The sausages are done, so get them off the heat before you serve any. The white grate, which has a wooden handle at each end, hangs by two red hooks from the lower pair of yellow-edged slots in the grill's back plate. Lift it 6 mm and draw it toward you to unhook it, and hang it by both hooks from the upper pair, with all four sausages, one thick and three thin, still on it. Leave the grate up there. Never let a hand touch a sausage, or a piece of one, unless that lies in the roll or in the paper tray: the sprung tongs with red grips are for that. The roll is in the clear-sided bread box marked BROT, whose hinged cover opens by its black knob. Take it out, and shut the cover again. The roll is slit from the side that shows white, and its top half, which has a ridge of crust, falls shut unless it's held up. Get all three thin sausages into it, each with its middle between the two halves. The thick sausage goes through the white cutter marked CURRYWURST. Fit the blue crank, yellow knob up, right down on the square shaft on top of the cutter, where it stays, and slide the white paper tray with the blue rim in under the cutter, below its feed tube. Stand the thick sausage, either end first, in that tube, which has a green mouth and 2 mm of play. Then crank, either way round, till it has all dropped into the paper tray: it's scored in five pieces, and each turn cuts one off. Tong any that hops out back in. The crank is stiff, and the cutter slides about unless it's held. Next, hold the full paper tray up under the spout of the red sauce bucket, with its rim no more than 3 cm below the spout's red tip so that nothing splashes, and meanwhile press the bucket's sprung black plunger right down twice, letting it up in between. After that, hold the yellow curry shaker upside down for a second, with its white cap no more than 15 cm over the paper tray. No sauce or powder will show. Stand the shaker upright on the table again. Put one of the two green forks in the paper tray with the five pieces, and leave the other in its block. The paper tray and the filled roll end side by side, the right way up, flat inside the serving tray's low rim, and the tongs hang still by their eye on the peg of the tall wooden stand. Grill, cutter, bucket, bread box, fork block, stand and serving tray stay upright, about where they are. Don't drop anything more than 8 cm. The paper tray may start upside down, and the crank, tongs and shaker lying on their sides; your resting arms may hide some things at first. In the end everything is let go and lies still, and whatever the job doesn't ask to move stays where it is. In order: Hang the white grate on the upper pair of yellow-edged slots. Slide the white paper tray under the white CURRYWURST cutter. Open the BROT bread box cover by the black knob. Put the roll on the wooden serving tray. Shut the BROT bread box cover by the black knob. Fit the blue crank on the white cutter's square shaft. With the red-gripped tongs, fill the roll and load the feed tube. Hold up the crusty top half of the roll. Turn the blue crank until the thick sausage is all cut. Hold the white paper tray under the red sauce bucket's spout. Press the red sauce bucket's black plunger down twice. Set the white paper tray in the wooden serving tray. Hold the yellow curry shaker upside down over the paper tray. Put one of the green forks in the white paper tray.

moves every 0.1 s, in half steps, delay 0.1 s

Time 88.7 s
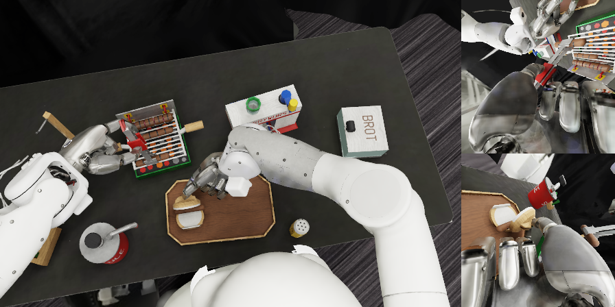C573 R473748301432528433492405469010e565670282 L453704317578561513468521592015e393657214

Re489482502 L519518410500494498490
Re487480504 L519530418505498505490
L519532432507500507490
L517532444507498507490
L524540437511500508490
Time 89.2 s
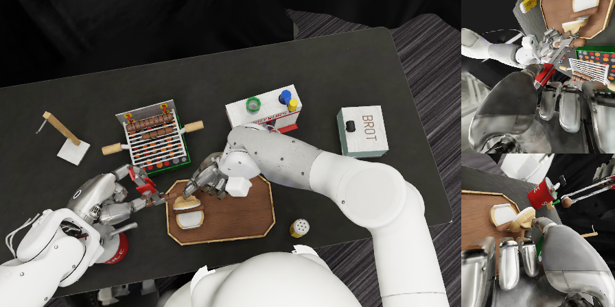C573 R473748301432528433492405469010e563668282 L458710296576562517465518592015e391646202

L530548428514500511490
Re489486502 L539554434520502514490
Re487484502 L545562443525506517490
L551556475530510516490
L552550506532510516490
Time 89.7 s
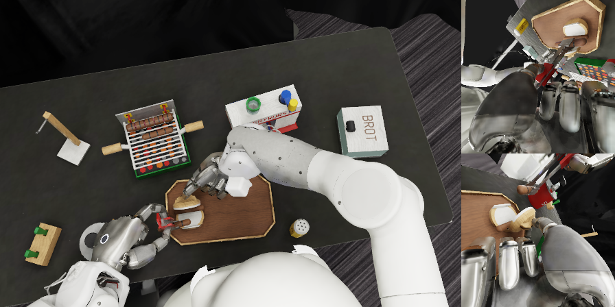C573 R473748301432528433492405469010e562666282 L468724280568567528467495594015e391650201

L539534511522508510490
L525518507513506505490
L509508504507502503490
hold
hold
